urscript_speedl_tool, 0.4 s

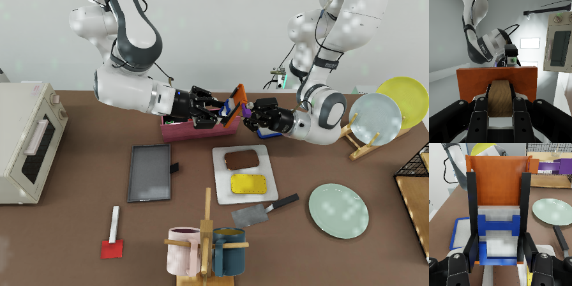R 42 633 575, 92 38 13, 13 2 -99, 54. L 91 629 584, -92 -39 -6, -39 92 -6, 25. Camera 894, 2 81 59, 100 -3 0

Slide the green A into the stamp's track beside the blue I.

speedl(in_tool([0.000, 0.000, 0.000, 0.00, 0.00, 0.00]), a=5) # right
rq_move(99) # right
speedl(in_tool([0.001, 0.000, 0.000, 0.00, 0.00, 0.00]), a=5) # left
rq_move(254) # left
